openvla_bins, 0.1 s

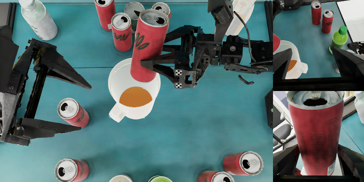R 26 -76 549, -97 -8 24, 23 -67 70, 55. L -90 23 431, 86 29 43, -18 94 -28, 64. Camera 807, -1 -28 -96

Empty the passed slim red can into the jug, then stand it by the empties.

134 120 134 138 131 132 170 128 128 128 128 128 128 255
